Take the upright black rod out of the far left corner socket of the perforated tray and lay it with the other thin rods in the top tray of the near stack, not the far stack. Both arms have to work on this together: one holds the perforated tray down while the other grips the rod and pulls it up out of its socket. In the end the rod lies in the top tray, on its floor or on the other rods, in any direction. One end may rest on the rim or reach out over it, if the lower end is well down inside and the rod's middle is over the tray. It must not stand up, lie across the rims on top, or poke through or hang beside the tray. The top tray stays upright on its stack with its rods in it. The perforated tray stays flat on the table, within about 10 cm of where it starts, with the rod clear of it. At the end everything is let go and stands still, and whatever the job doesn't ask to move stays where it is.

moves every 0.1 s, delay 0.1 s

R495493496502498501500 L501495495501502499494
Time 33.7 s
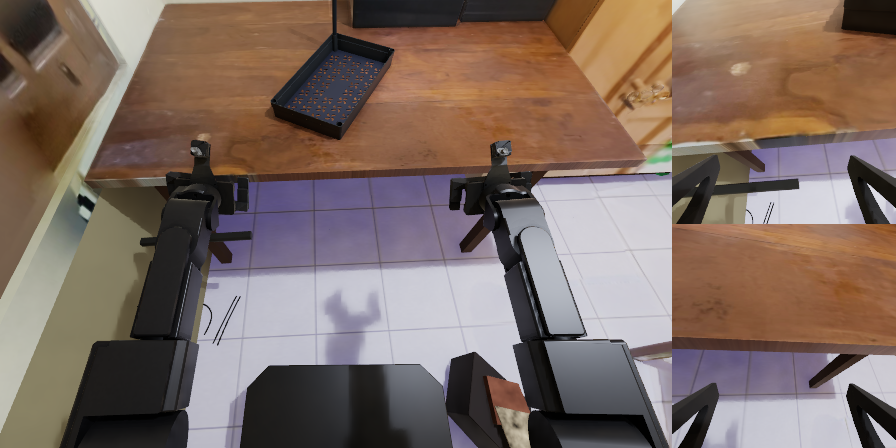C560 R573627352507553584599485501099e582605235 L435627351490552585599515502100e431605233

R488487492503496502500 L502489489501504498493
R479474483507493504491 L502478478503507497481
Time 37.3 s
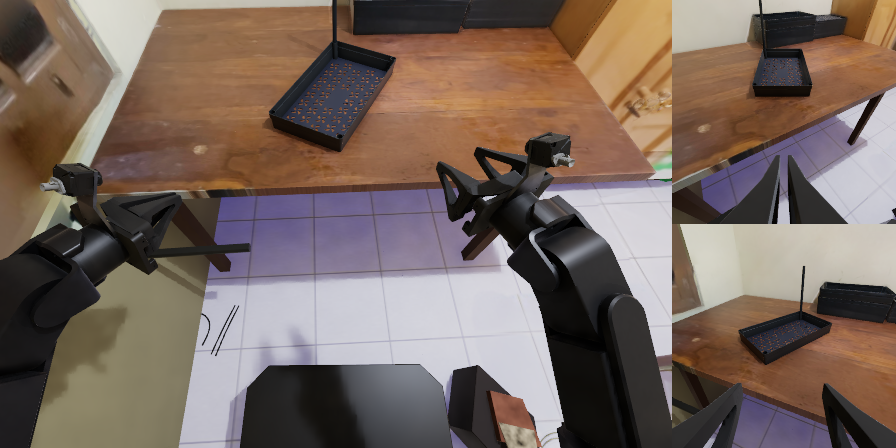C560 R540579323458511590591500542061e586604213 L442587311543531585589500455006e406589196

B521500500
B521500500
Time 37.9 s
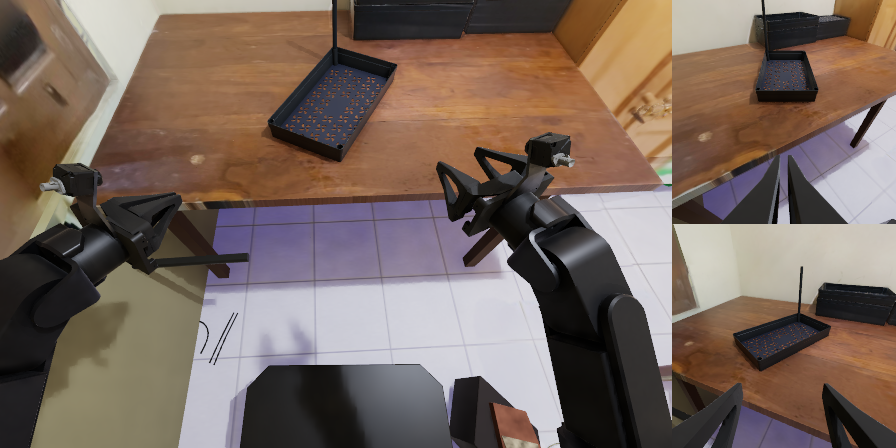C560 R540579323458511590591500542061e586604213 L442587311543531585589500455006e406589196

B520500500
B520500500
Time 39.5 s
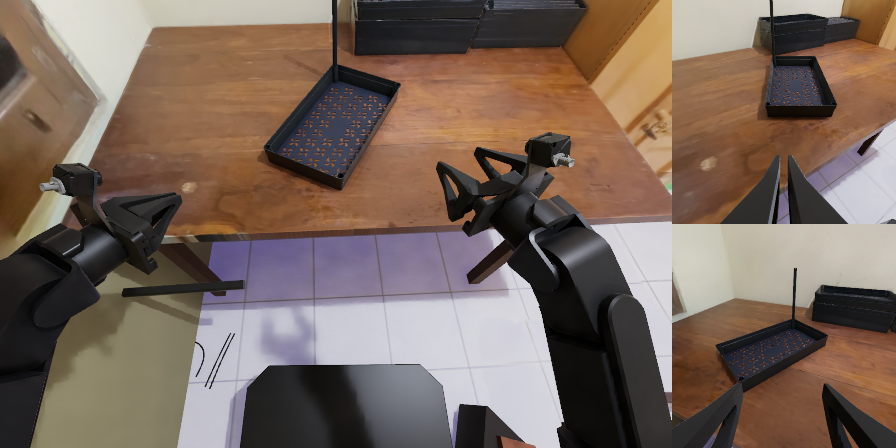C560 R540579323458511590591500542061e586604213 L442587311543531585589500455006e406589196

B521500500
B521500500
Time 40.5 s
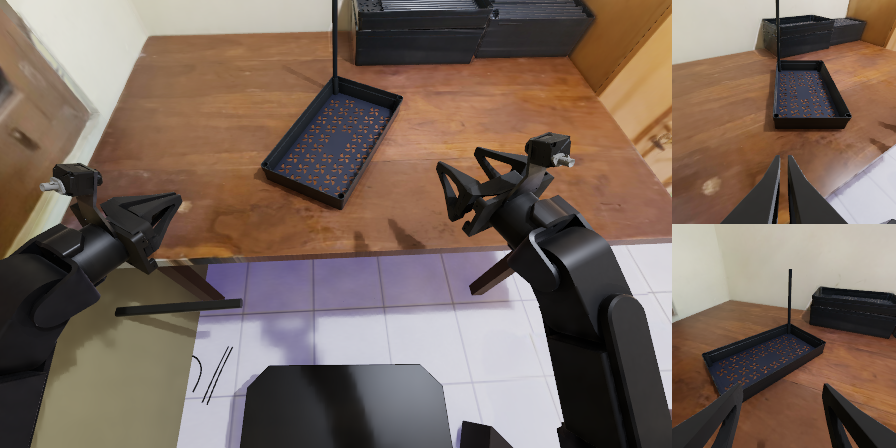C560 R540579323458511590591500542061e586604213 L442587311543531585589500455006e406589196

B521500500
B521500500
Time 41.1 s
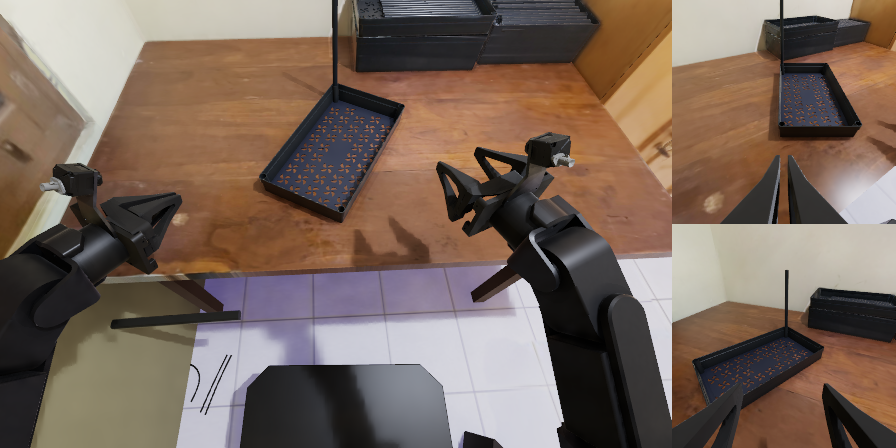C560 R540579323458511590591500542061e586604213 L442587311543531585589500455006e406589196

B520500500
B520500500
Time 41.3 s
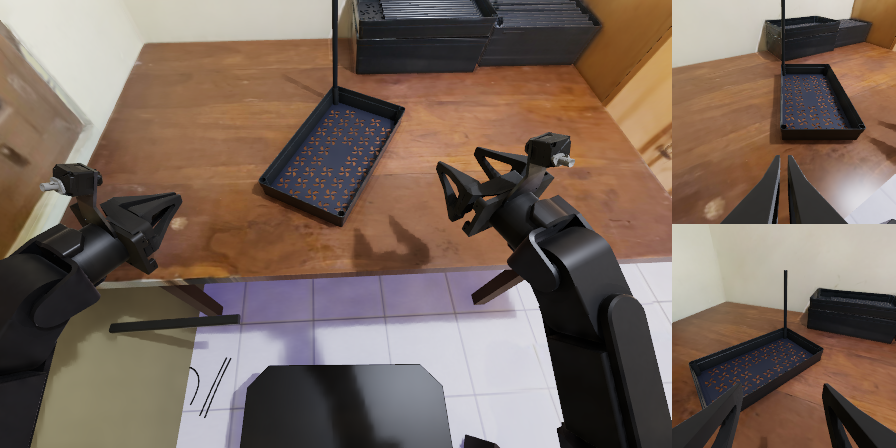C560 R540579323458511590591500542061e586604213 L442587311543531585589500455006e406589196

B520500500
B520500500
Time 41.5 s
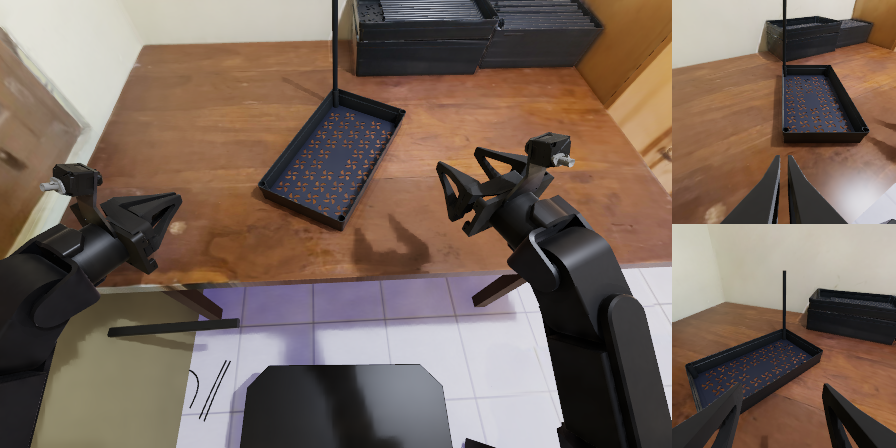C560 R540579323458511590591500542061e586604213 L442587311543531585589500455006e406589196

B520500500
B521500500
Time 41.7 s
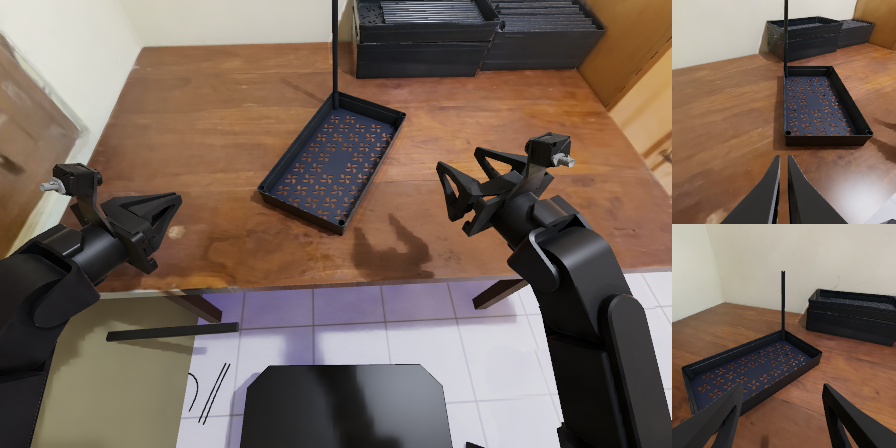C560 R540579323458511590591500542061e586604213 L442587311543531585589500455006e406589196

B521500500
B521500500
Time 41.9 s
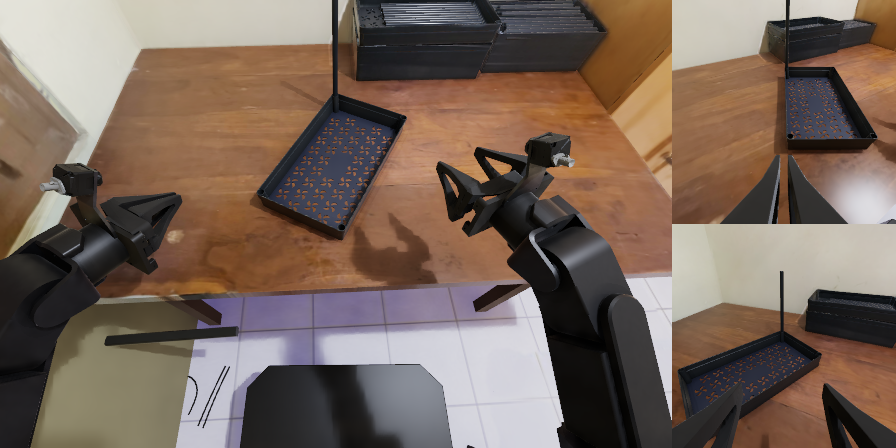C560 R540579323458511590591500542061e586604213 L442587311543531585589500455006e406589196

B521500500
B520500500
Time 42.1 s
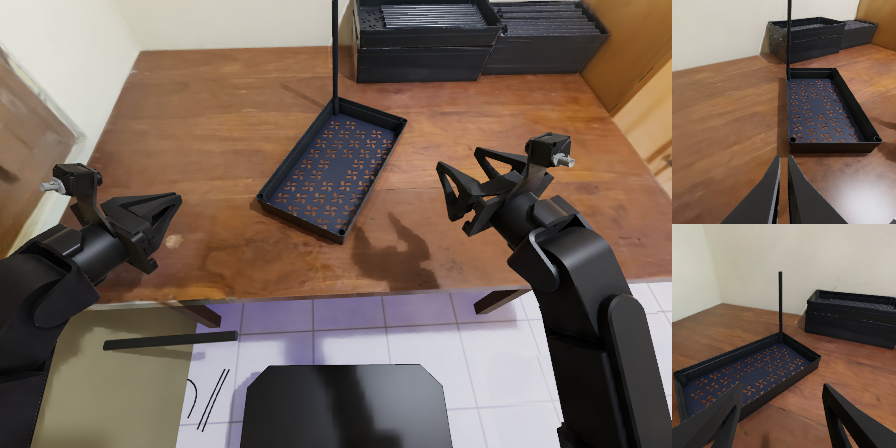C560 R540579323458511590591500542061e586604213 L442587311543531585589500455006e406589196

B520500500
B520500500
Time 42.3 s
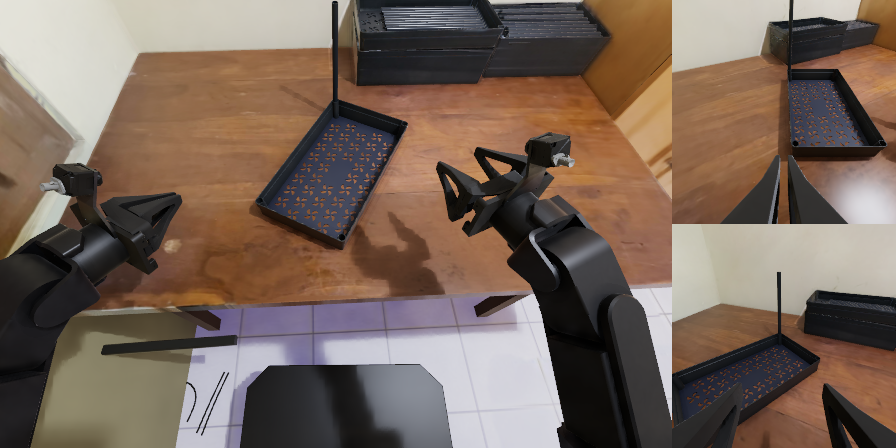C560 R540579323458511590591500542061e586604213 L442587311543531585589500455006e406589196

B520500500
B520500500
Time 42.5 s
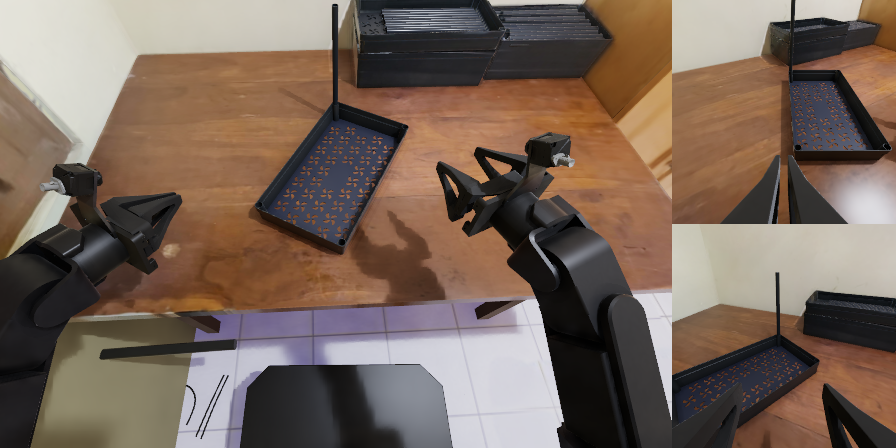C560 R540579323458511590591500542061e586604213 L442587311543531585589500455006e406589196

B520500500
B520500500
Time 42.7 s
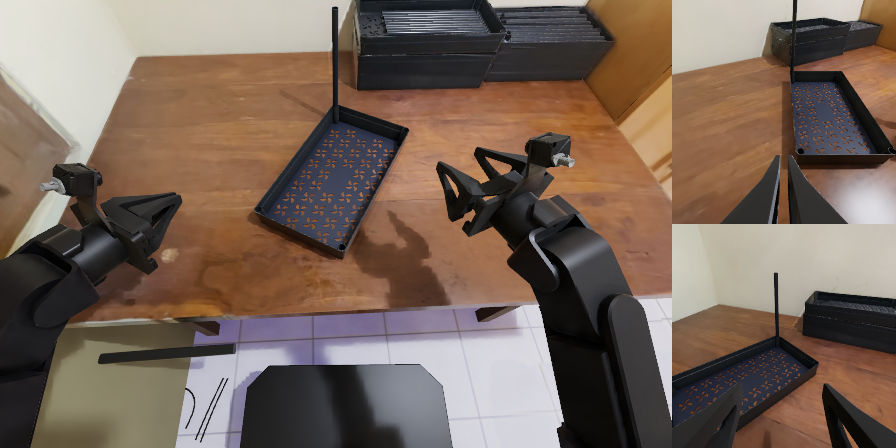C560 R540579323458511590591500542061e586604213 L442587311543531585589500455006e406589196

B520500500
B520500500
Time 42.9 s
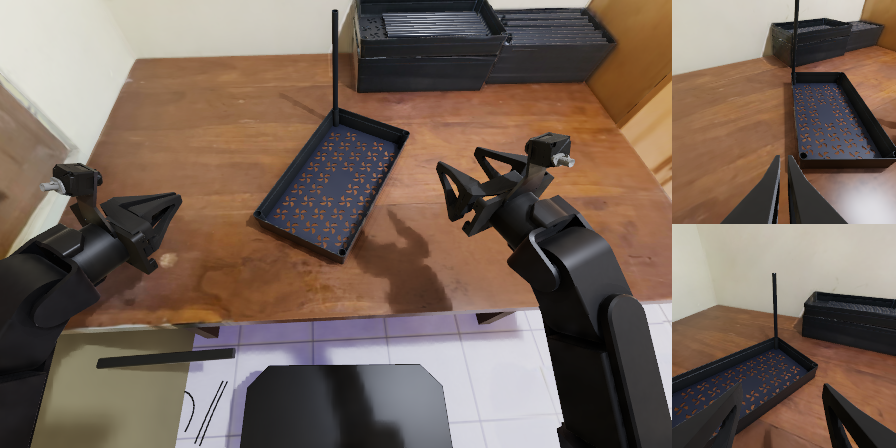C560 R540579323458511590591500542061e586604213 L442587311543531585589500455006e406589196

B521500500
B521500500
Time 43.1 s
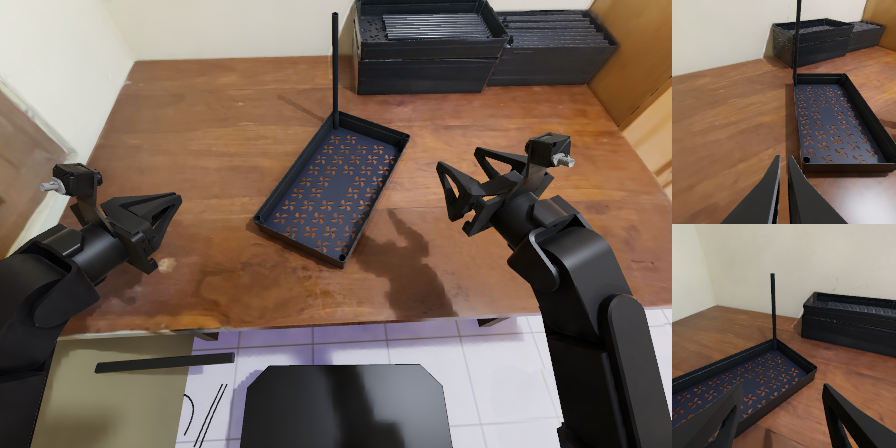C560 R540579323458511590591500542061e586604213 L442587311543531585589500455006e406589196

B521500500
B520500500
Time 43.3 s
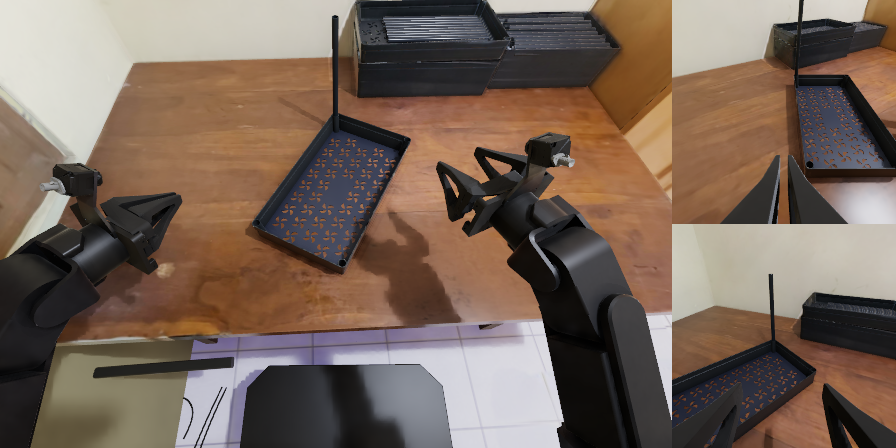C560 R540579323458511590591500542061e586604213 L442587311543531585589500455006e406589196

B520500500
B520500500
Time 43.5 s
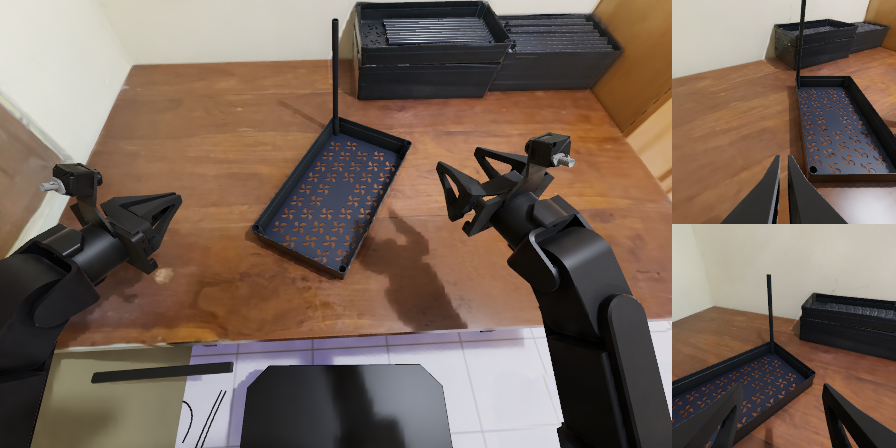C560 R540579323458511590591500542061e586604213 L442587311543531585589500455006e406589196

B520500500
B520500500
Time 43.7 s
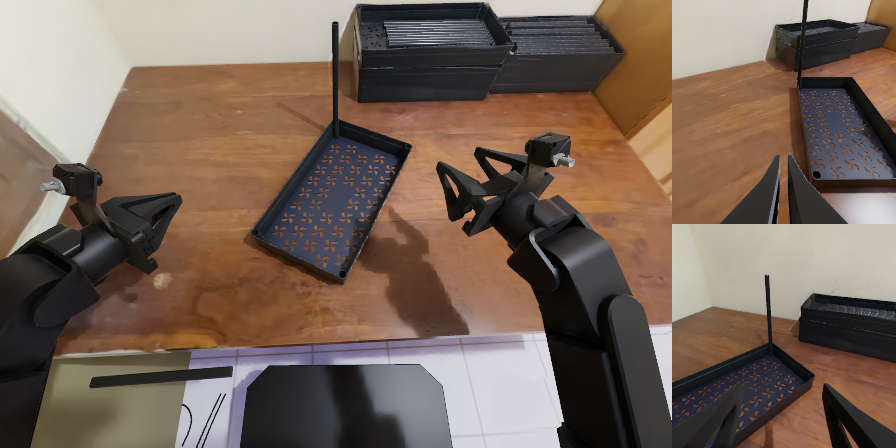C560 R540579323458511590591500542061e586604213 L442587311543531585589500455006e406589196

B520500500
B520500500
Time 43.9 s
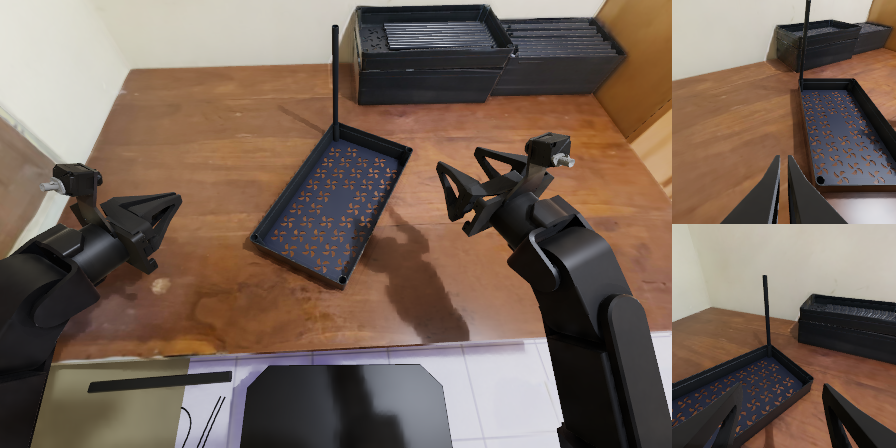C560 R540579323458511590591500542061e586604213 L442587311543531585589500455006e406589196

B520500500
B520500500
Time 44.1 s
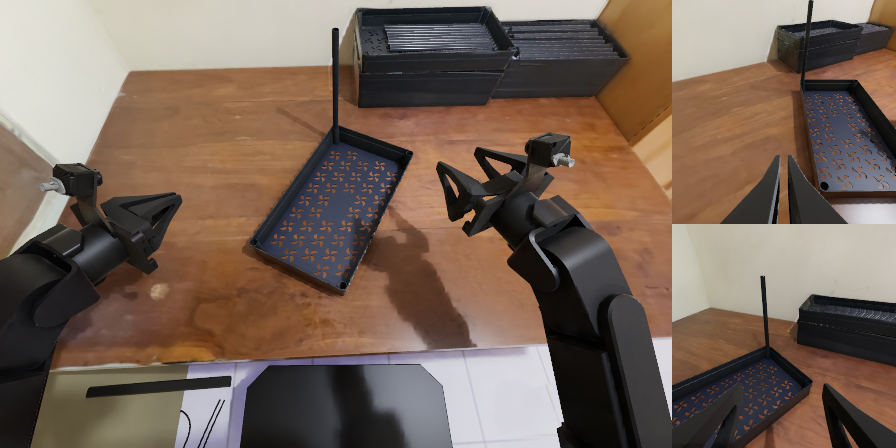C560 R540579323458511590591500542061e586604213 L442587311543531585589500455006e406589196

B521500500
B521500500
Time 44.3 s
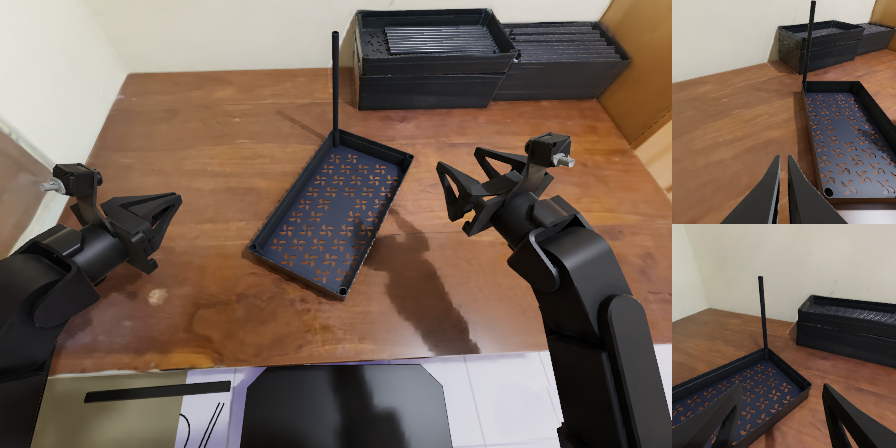C560 R540579323458511590591500542061e586604213 L442587311543531585589500455006e406589196

B521500500
B521500500
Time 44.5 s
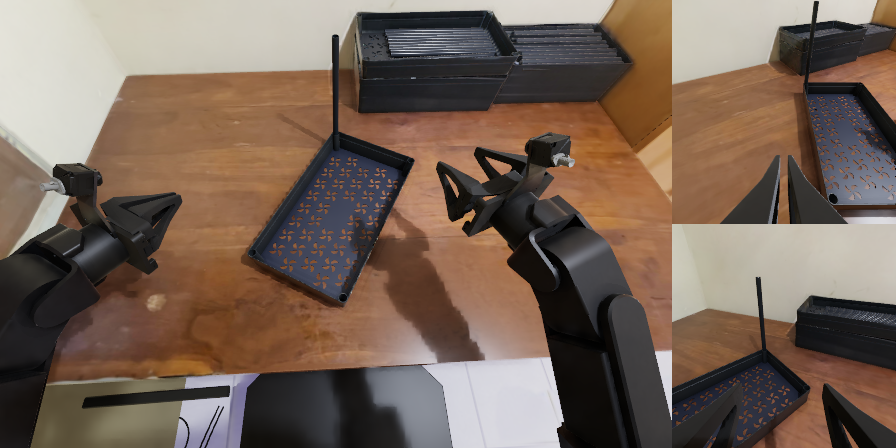C560 R540579323458511590591500542061e586604213 L442587311543531585589500455006e406589196

B520500500
B520500500
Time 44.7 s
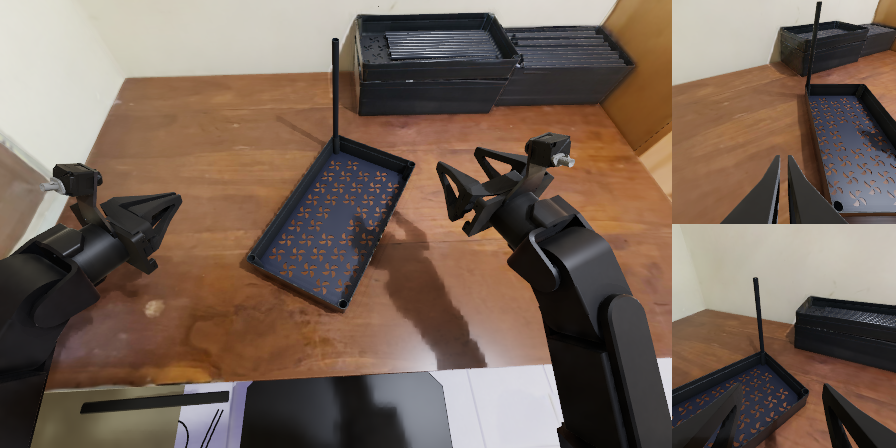C560 R540579323458511590591500542061e586604213 L442587311543531585589500455006e406589196

B520500500
B520500500
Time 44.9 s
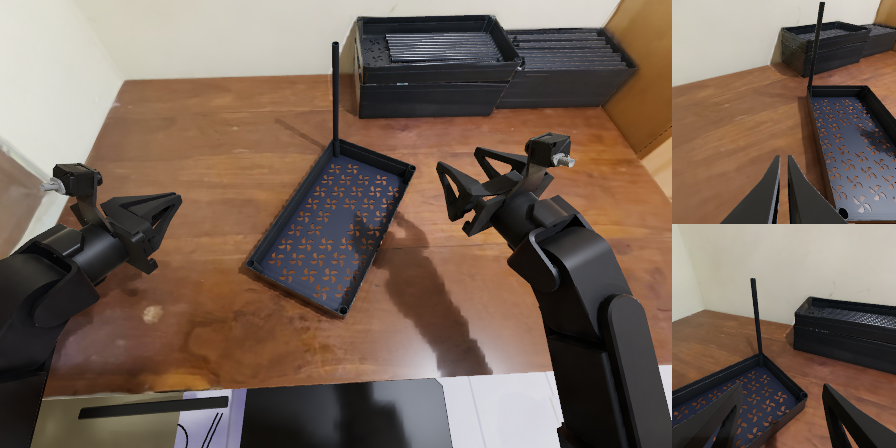C560 R540579323458511590591500542061e586604213 L442587311543531585589500455006e406589196

B520500500
B520500500
